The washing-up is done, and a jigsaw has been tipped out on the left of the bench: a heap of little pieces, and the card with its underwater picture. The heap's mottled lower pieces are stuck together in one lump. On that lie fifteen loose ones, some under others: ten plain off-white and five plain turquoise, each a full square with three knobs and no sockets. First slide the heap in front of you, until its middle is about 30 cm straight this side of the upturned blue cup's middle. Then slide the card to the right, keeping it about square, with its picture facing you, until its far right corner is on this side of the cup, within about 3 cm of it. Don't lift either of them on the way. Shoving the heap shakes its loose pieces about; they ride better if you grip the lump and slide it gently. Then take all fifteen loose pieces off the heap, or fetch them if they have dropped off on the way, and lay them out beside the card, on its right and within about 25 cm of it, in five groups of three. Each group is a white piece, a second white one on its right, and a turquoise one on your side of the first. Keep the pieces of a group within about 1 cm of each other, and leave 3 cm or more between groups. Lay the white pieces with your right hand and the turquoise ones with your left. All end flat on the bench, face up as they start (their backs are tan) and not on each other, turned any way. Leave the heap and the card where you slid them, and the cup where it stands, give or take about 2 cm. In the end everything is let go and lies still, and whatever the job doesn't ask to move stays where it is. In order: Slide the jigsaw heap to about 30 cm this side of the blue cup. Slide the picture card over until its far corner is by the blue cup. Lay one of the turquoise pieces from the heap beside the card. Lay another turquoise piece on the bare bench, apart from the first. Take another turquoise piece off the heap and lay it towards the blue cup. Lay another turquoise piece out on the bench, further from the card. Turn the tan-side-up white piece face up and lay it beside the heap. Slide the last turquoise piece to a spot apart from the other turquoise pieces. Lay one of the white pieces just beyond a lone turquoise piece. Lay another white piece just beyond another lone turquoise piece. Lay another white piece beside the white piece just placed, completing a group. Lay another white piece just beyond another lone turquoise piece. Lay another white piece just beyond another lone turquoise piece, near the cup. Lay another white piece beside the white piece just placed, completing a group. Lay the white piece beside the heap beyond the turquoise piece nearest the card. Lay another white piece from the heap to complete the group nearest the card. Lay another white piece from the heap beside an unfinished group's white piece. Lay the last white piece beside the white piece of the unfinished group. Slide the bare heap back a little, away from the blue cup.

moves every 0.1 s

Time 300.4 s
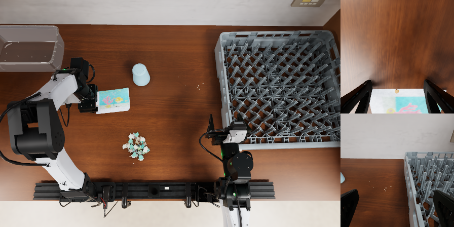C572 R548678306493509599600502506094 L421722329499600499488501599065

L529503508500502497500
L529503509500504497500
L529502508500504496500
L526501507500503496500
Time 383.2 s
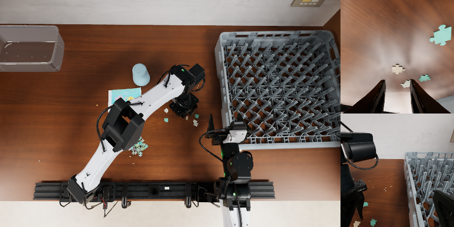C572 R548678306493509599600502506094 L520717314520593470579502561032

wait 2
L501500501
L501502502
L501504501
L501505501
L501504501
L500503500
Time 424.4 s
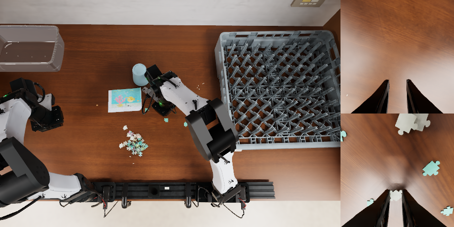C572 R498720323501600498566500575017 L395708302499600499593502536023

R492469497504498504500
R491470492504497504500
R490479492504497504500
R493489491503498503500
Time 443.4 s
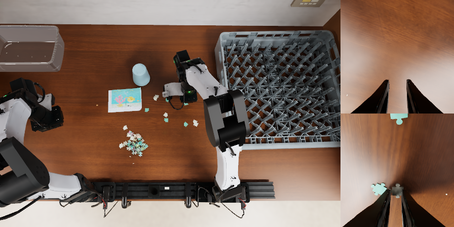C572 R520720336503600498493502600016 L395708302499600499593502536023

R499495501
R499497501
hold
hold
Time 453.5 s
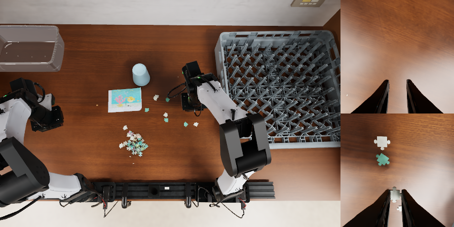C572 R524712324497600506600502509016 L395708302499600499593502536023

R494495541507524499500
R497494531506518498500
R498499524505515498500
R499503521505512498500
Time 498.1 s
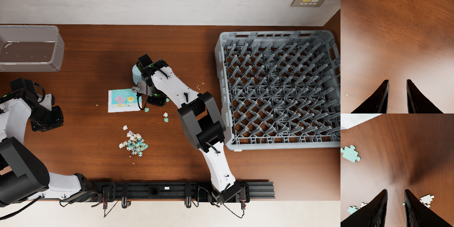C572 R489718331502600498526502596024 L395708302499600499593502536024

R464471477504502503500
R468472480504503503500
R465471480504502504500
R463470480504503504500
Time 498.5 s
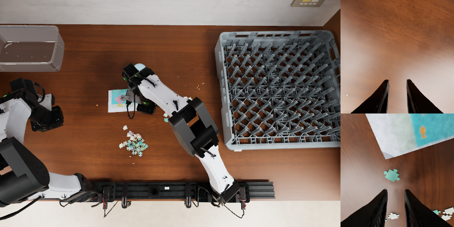C572 R481718323503600497526502597024 L395708302499600499593502536024

R464470483505503504500
R460471483505502505500
R461474480504502504500
R464477482503502504500
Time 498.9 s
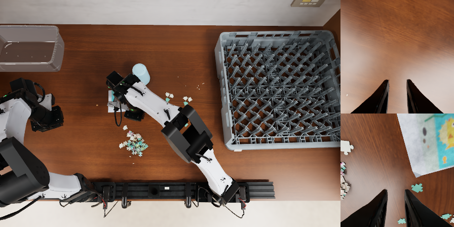C572 R469713315502600498525501597024 L395708302499600499593502536024

R463482480502502503500
R466487481501503502500
R469490482501503502500
R475490487501503502500
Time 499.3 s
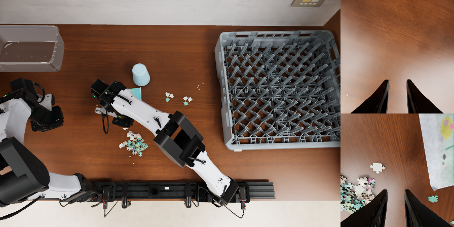C572 R460712308502600498525501597024 L395708302499600499593502536024

R479491490501502502500
R481493492501502503500
R482494492501502503500
R487496493501501502500
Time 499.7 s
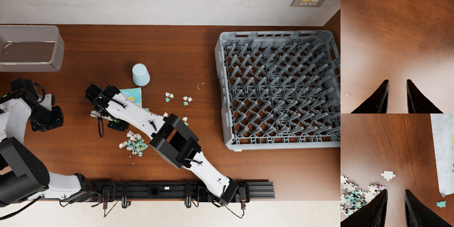C572 R457713305503600498526501597024 L395708302499600499593502536024

R491497496501501503500
R494498497501501503500
R497499496
R500498495
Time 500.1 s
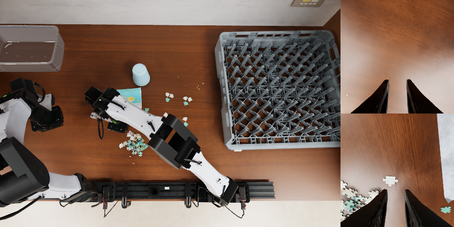C572 R456716305502600498526501596024 L395708302499600499593502536024

R499496495
R498493496
R497489497
R495485498502501503500
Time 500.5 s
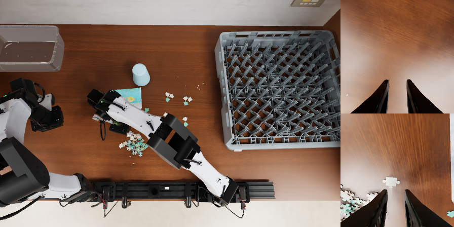C572 R458719304504600497527502596024 L395708302499600499593502536024

R494484499502501503500
R494484499502500503500
R494484499502500503500
R494485499502500503500
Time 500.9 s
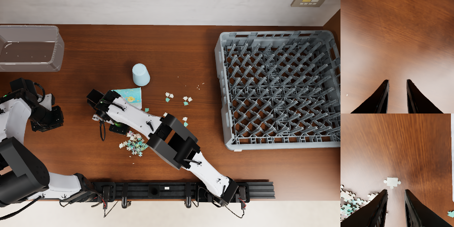C572 R457719303504600498527501596024 L395708302499600499593502536024

R494485500502500503500
R495486502502500503500
R496489503501500503500
R497493503
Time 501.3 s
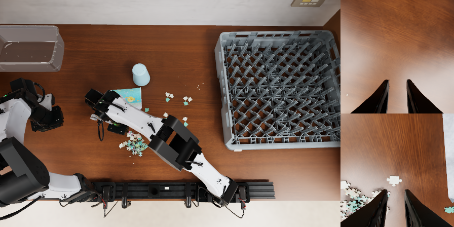C572 R456716304501600499527501596024 L395708302499600499593502536024

R498497502
R499498501
hold
hold
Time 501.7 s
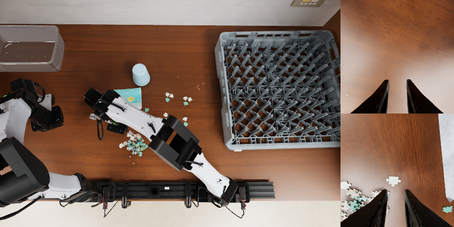C572 R455715304500600500527500596024 L395708302499600499593502536024

hold
hold
hold
R499503498500500500512
R498505497500500500512
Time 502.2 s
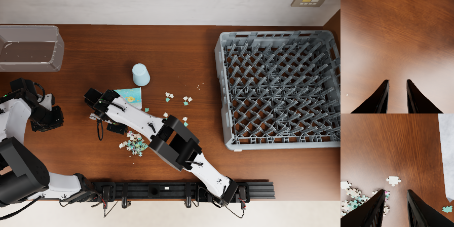C572 R456715304500600500527500596032 L395708302499600499593502536024

R499508497500500500506
R501511497
R501512496
R503515495
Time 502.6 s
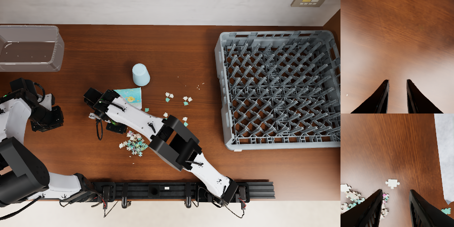C572 R454715305499600501527500596035 L395708302499600499593502536024

R505517494498500497500
R506516494498500497500
R506516493498500497500
R506516493498500497500
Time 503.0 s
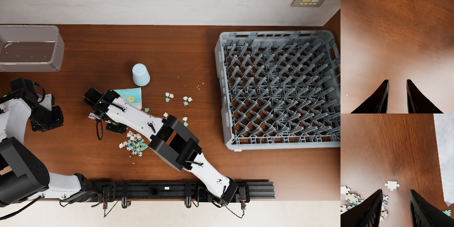C572 R454715305498600501527499596035 L395708302499600499593502536024

R507514493498500497500
R506514493498500497500
R506513493498500497500
R504510495498500497500
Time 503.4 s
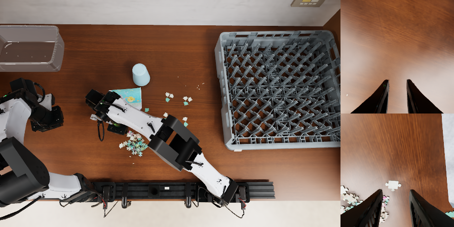C572 R455717304500600500527500596035 L395708302499600499593502536024

R502507496
R501506497
R502506498
R502506499
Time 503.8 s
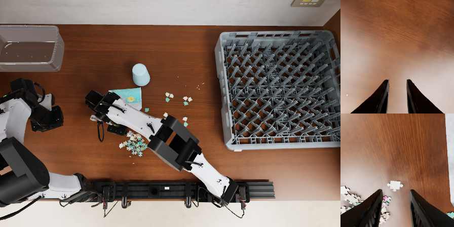C572 R455717303500600500527500596035 L395708302499600499593502536024

R502506499
R502505499
R502505499
R501505500
R501504500
R500503500
hold
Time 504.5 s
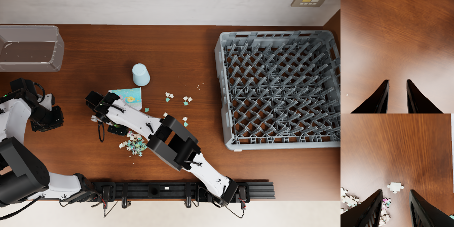C572 R455719303501600499527501596035 L395708302499600499593502536024

hold
hold
R499502501501500501494
R499504501501500501494
R501506499
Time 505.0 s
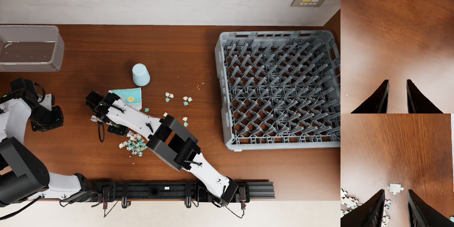C572 R455719303500600499527500596030 L395708302499600499593502536024

R502507499
R502506499
R502505499
R502504499
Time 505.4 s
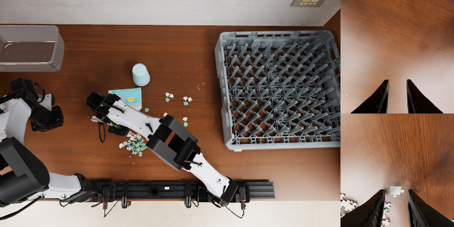C572 R455721303500600499527500596030 L395708302499600499593502536024

R502504499
R501503500
R501503500
R501502499
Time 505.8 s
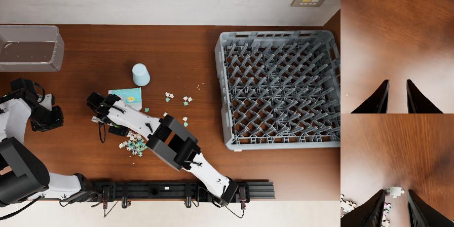C572 R455721303500600499527500596030 L395708302499600499593502536024

R501501500
R501501500
hold
R501501500500500499488
R501501500500500499488
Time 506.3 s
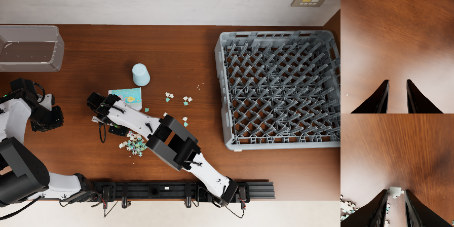C572 R456721303500600500527500596024 L395708302499600499593502536024

R501501499499500500494
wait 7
R496495501500500502500
R492488504502500504500
R492477504502500504500
R492465504502500504500
R492462508502499505500
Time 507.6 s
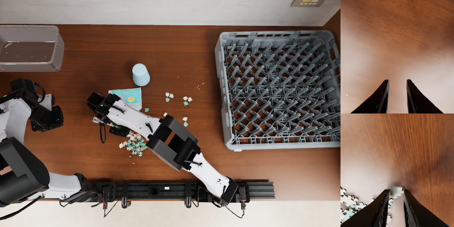C572 R457720302502600497527502596020 L395708302499600499593502536024

R491462516505498506500
R499467525505496506500
R507469532505494506500
R514471541506494506500
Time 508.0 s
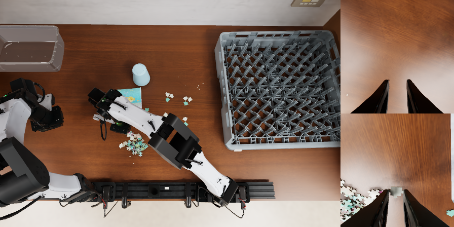C572 R459718305502600496525504597020 L395708302499600499593502536024

R518471544506493505500
R519471542506491505500
R519470540506490504500
R519470540506490504500
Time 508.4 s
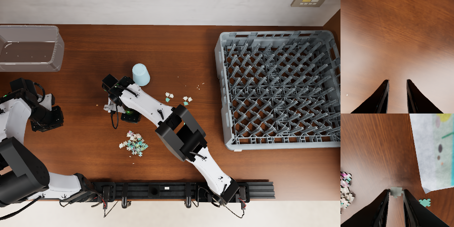C572 R468718315503600494520505598020 L395708302499600499593502536024

R518470541507490505500
R516472542508490505500
R514475540507491505500
R508475533508492505500
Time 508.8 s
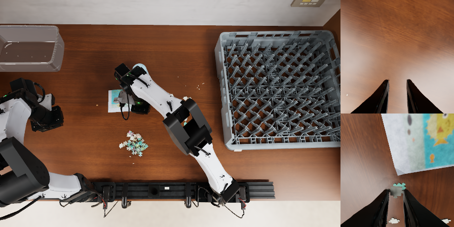C572 R475717322503600494515505599020 L395708302499600499593502536024

R504481526507493504500
R501488521507493503500
R500493517506495502500
R500496516506497502500
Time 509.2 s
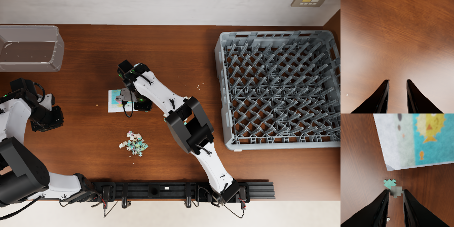C572 R477717325501600496509504600020 L395708302499600499593502536024

R502498513505498501500
R503501511504499500500
R504502510503499500500
R503501510504499500500
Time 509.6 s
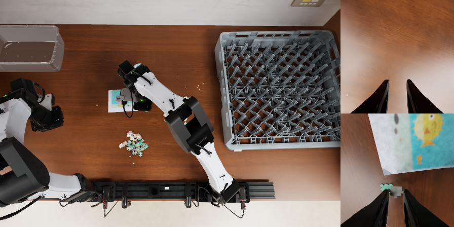C572 R476718326500600497508503600020 L395708302499600499593502536024

R504501510503499499500
R504501510503499499500
R503500510503499500500
R503499510503500500500
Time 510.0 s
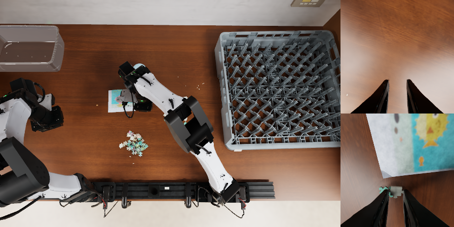C572 R476720326500600497508503600020 L395708302499600499593502536024

R504498510503500500500
R504497510503500500500
R504497510503500500500
R503496510503500500500
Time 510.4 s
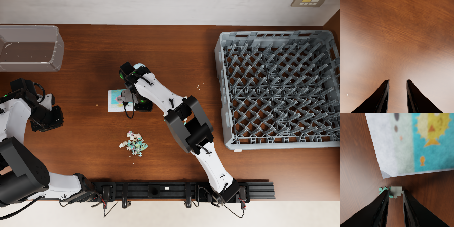C572 R477720326500600497508503600020 L395708302499600499593502536024

R503496510503499500500
R502496509503499500500
R501496507503499500500
R499496505
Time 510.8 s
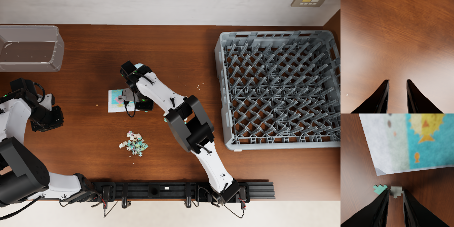C572 R478720327501600498507502600020 L395708302499600499593502536024

R499496504
R499496503
R498496503
R498496502
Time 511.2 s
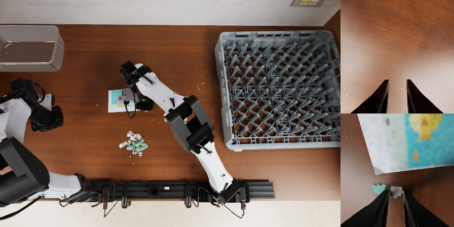C572 R478720328501600499507501600020 L395708302499600499593502536024

R498496502
R498496502
R498497502
R498497501
R499498500
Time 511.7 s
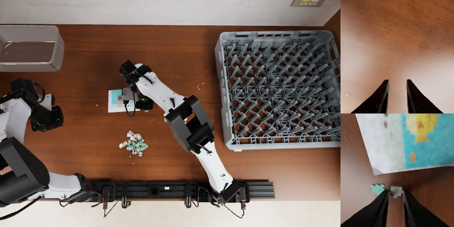C572 R477720328501600499507501600020 L395708302499600499593502536024

hold
hold
R499497501501500500516
R498496502501500501516
R495486505502500502509
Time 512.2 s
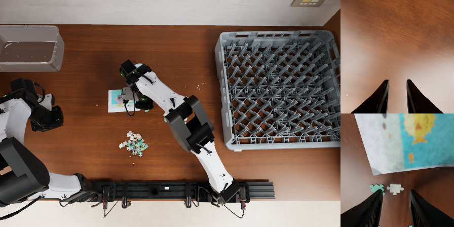C572 R477720329501600500507500600035 L395708302499600499593502536024

R493478506503500503500
R493477502503500502500
R495482493
R490485479500498500500
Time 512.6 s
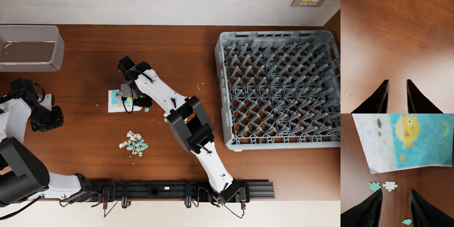C572 R476716331499600502507498600036 L395708302499600499593502536024

R484485468
R484485468500498501500
R485488462499498500500
R488493459
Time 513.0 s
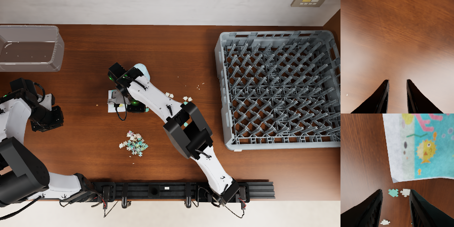C572 R469713322498600503502497600036 L395708302499600499593502536024

R489496458498500499500
R486495454
R484493454498500500500
R486493457
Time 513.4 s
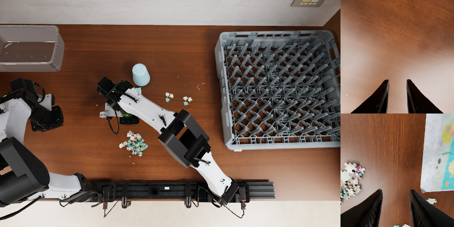C572 R463712310500600501499499600036 L395708302499600499593502536024

R486494457499501500500
R487494455498501499500
R487495457
R488495457498500499500
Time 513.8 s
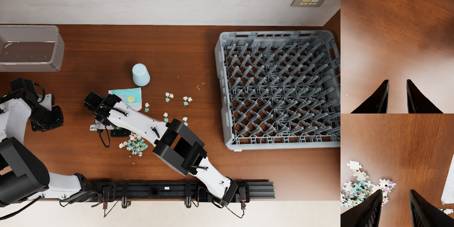C572 R456712299500600501497499600036 L395708302499600499593502536024

R489495460
R491496463
R495495470498501499500
R498500476
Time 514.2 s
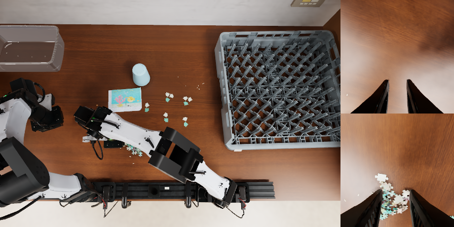C572 R452712290500600500495500600036 L395708302499600499593502536024

R499504482
R499506483
R501507484
R504510486
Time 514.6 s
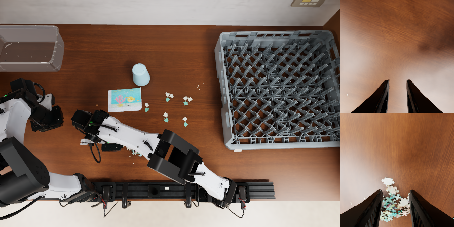C572 R450712287499600501496499600036 L395708302499600499593502536024

R505513488
R506514489498500498500
R506513489498500498500
R508514489497500497500
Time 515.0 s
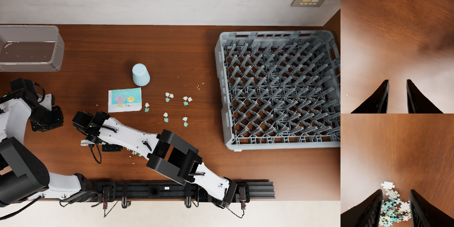C572 R450714287498600501496499600036 L395708302499600499593502536024

R507514489497500497500
R507512490498500497500
R507511489497500497500
R508511489497500497500
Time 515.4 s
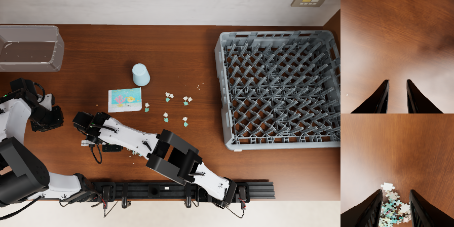C572 R450715287498600501496499600036 L395708302499600499593502536024

R507510489497500497500
R507510489497500497500
R507509490497500497500
R505508491498500497500
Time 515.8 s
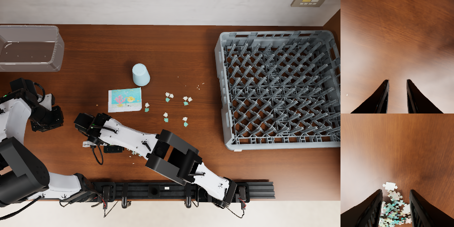C572 R451716286500600500496500600036 L395708302499600499593502536024

R502504493
R502503496
R502503498
R503503500
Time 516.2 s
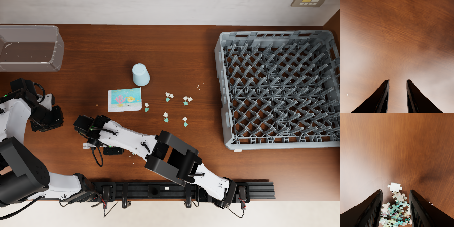C572 R451717285500600499496501600036 L395708302499600499593502536024

R502502500
R501502500
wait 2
R500504500500500500494
R500507500500500500494
R501507500
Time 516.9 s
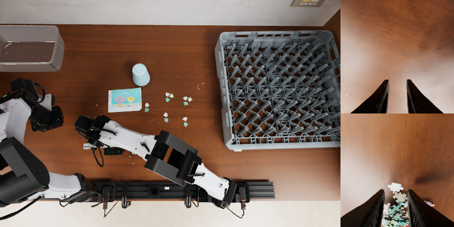C572 R452718284501600499496501600031 L395708302499600499593502536024

R500508500
R500508501
R500508501
R500508500
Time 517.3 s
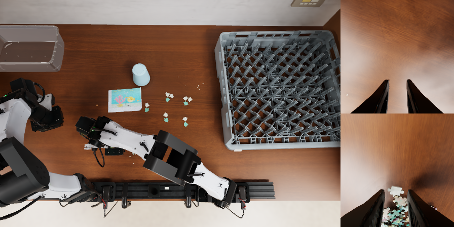C572 R452720284501600499496501600031 L395708302499600499593502536024

R500506501
R500505501
R500503501
R500502501
